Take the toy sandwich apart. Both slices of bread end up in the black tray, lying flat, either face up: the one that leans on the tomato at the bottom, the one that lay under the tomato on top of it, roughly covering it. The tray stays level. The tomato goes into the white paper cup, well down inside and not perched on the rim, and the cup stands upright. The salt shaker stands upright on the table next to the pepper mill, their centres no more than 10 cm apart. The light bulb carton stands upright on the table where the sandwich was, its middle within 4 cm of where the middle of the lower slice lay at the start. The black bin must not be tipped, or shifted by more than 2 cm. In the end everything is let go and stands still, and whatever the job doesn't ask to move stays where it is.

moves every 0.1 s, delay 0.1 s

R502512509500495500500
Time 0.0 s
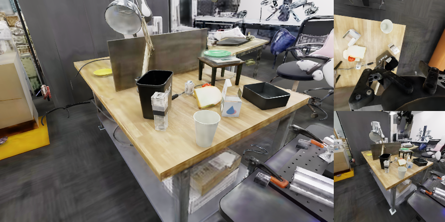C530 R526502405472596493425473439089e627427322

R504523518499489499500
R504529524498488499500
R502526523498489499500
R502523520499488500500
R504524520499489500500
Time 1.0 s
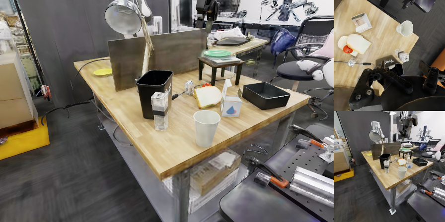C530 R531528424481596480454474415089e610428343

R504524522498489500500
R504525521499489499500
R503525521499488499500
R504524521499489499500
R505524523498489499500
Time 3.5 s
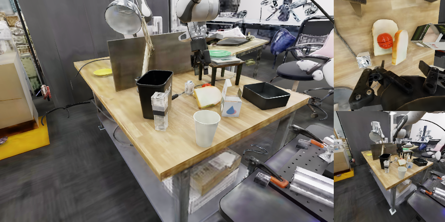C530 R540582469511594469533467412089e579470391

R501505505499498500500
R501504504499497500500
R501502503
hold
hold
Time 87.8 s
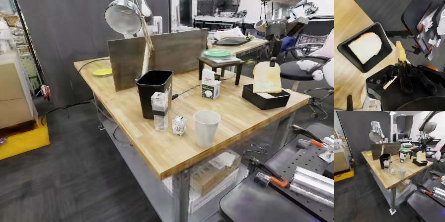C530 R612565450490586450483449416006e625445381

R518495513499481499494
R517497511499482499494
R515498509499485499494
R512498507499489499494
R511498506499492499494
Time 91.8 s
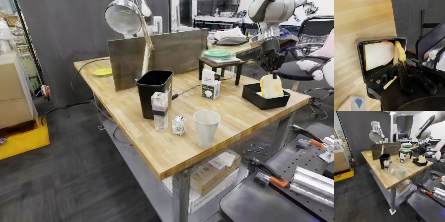C530 R622582458506584446525447419006e627460395

hold
R500501500500500501540
R500501500500500501540
R500500500500501501540
R499499500500501500540
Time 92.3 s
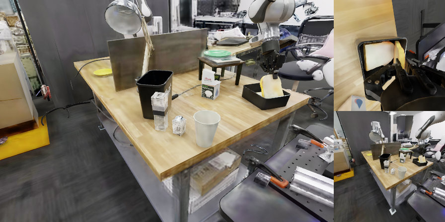C530 R622583458505584446525447419021e627460395

R499500500500500500540
R499500499500500500540
R500500499500500500535
R501500499500500500526
R500500500500500500517
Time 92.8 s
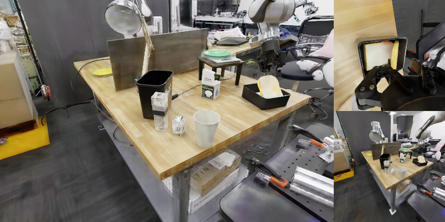C530 R622583458505584446524447419065e627460395

R500500500500500500509
hold
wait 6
R500504500502500500500
R500507500503500501500
R500510500505500501500
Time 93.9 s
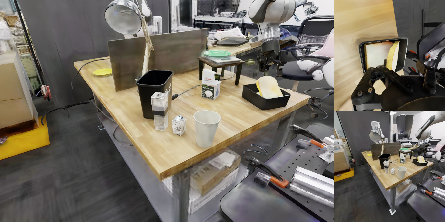C530 R622583459505585448524448418078e627460395

R499510501505501502500
R497514506511500503500
R496518510516500505500
R496520510518500505500
R497519508517500505500
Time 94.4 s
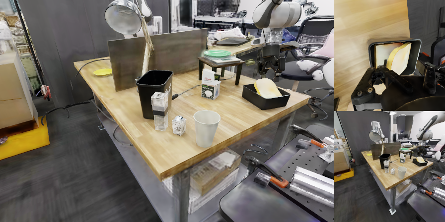C530 R621591463500594465526466410078e629456392

R497519507513500504500
R497519502509500503500
R498518502507500503500
R498518503508500503500
R499510503505500502500
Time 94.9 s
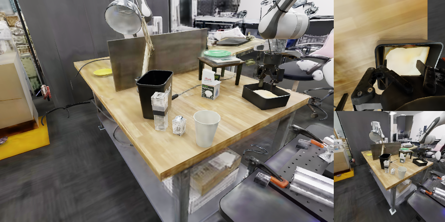C530 R620600465494599485528487405078e631454389

R498501505
R498481505
R499469502
R500462498
R499464497
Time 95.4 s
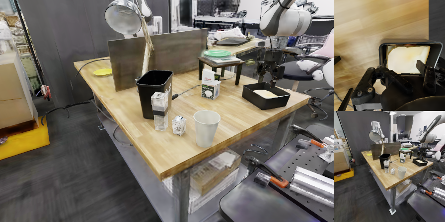C530 R620593467493599488528490404078e631451386

R500468498
R500466499
R499479499
R499494498
R499506499
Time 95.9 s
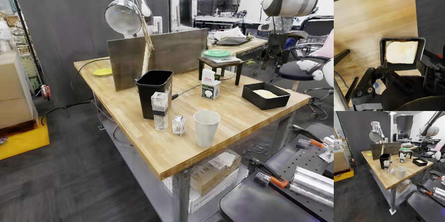C530 R620578467493599488528490404078e628443378

R500503501
hold
hold
hold
hold
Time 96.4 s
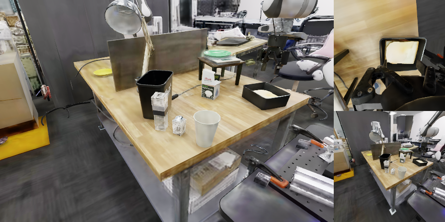C530 R620579467493599488528490404078e629444379

hold
hold
hold
hold
hold
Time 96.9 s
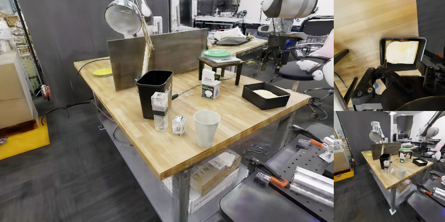C530 R620579467493599488528490404078e629444379

hold
hold
hold
hold
hold
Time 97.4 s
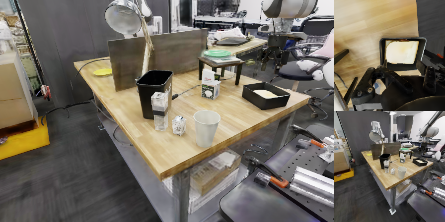C530 R620579467493599488528490404078e629444379

done
